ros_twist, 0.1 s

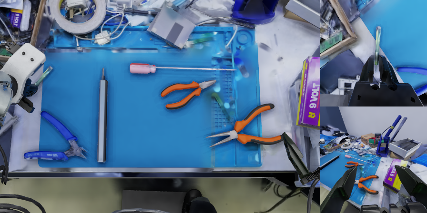R 245 -262 173, 86 44 -25, 44 -90 -3, 82. L 332 267 12, 23 -16 -96, -56 -83 1, 10. Camera 141 5 847, 19 -1 -98, 4 -100 2

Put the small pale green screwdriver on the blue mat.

right_twist: {linear: {x: 0.000, y: 0.000, z: 0.000}, angular: {x: 0.00, y: 0.00, z: 0.00}}
right_gripper: {position: 0.082}
left_twist: {linear: {x: -0.001, y: 0.004, z: 0.032}, angular: {x: 0.01, y: -0.03, z: -0.01}}
left_gripper: {position: 0.000}
